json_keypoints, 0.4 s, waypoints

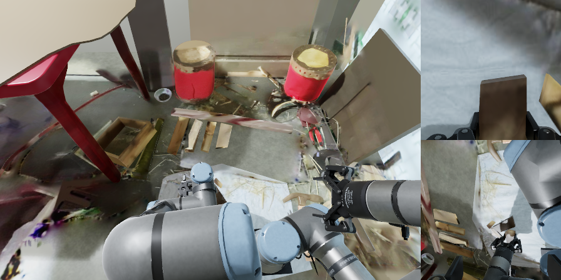R 75 -243 434, 37 29 -88, -92 21 -32, 88. L 217 50 16, 0 0 -100, 100 -5 0, 50. Camera -101 29 1006, 55 -2 -84, -7 -100 -2
{"right": {"points": [30.9, -278.1, 539.5, 125.1, -254.4, 450.9, 25.7, -232.3, 416.3]}, "left": {"points": [216.9, 50.2, 135.7, 251.9, 48.4, 15.7, 181.9, 51.8, 15.7]}}

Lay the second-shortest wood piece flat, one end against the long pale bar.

{"right": {"points": [30.8, -278.1, 539.6, 125.1, -254.3, 451.0, 25.6, -232.1, 416.5]}, "left": {"points": [241.6, 24.6, 197.5, 256.7, 23.8, 77.5, 226.2, 25.2, 77.5]}}
